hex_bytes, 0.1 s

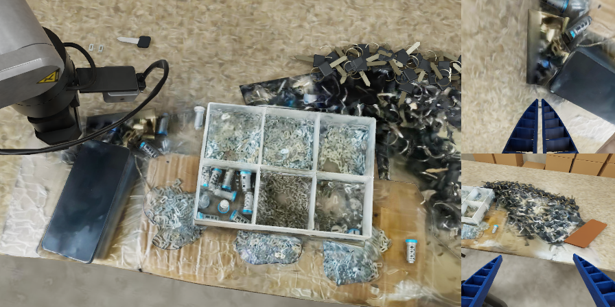R 476 688 -68, -4 59 81, 100 -3 7, 102. L -192 834 270, 2 100 -1, 26 -2 -96, 4. Camera 875, 5 96 27, 100 -5 0

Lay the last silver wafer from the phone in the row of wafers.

80080080080080080000085972B8068117F367BFFF
